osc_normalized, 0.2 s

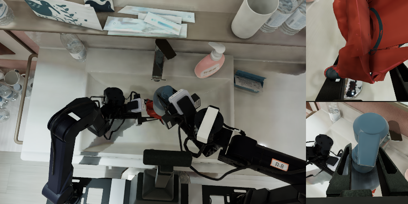R 301 3 354, 71 60 -36, 64 -77 0, 29. L 300 20 83, 13 -96 -25, -99 -14 1, 49. Camera 143 25 979, 21 1 -98, 6 -100 0

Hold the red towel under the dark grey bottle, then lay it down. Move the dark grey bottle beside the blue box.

[0.002, -0.001, 0.000, 0.000, 0.000, 0.000, 1.00, -0.004, -0.004, -0.001, 0.001, 0.006, -0.005, 0.76]
